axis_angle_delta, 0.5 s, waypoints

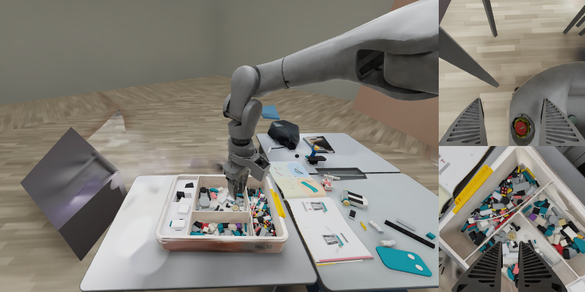R 518 -36 112, 13 -2 -99, -73 68 -11, 33. L 204 265 -206, 35 0 -94, 0 -100 0, 119. Base. Camera 42 24 590, 86 1 -50, 2 -100 0

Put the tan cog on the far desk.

right position: 0.2 0.9 0.2; gripper: 3.3
left position: 0.0 0.0 -0.1; rotation: 0.85 0.46 0.26 0.3
base: 0.0 0.0 0.0
